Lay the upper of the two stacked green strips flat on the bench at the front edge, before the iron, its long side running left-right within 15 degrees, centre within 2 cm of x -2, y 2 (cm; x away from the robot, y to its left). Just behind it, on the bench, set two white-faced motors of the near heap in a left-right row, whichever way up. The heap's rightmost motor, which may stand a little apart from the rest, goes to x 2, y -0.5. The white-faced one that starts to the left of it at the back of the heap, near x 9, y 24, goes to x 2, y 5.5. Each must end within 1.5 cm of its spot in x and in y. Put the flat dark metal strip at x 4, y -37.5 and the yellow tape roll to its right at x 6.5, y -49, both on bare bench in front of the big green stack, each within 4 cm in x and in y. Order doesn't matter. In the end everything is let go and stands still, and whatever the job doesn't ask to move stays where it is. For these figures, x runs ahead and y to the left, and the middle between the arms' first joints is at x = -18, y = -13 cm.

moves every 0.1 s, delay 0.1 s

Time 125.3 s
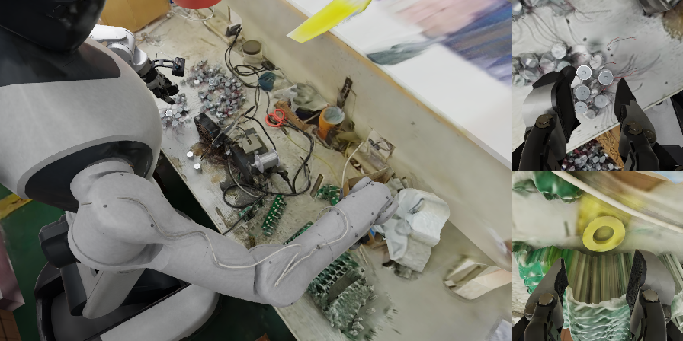C560 R564737325501600501568500427056e503655280 L421717450543590503508500400032e322634426

R502503499e504494502
R503500498
R502500498
hold
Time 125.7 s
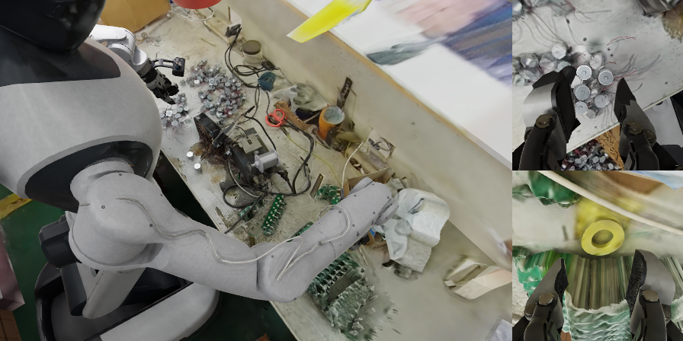C560 R564738325501600500567500426056e503654280 L421717450543590503508500400032e322634426

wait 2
R502508500502500497500
R503515500504500495500
R500513497503500497500
R499511498
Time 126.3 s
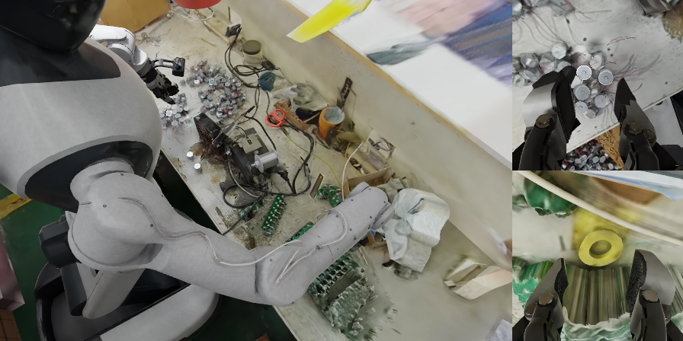C560 R565741325505600504567500426056e503655279 L421717450543590503508500400032e322634426

R500510500
R499511500
R499507501
R499506501
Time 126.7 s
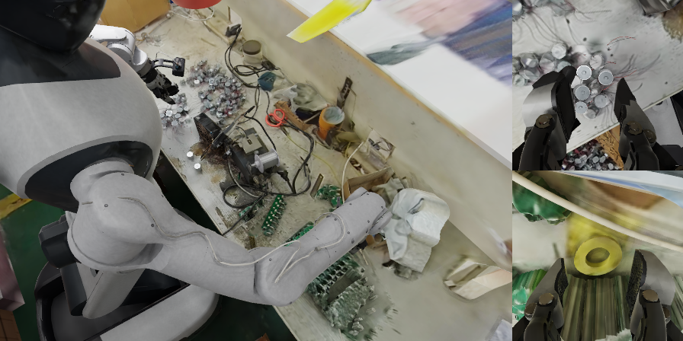C560 R566745324506600505567500425056e502656279 L421717450543590503508500400032e322634426

R500507501
R499507501
R499507501e501499501
R499507501
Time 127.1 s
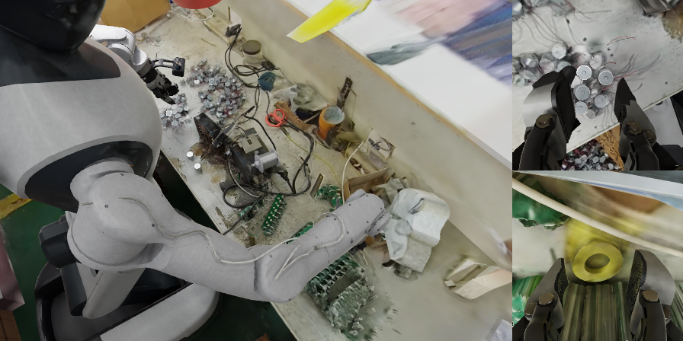C560 R565747324506600505567500425056e502657281 L421717450543590503508500400032e322634426

R500503500
hold
hold
hold
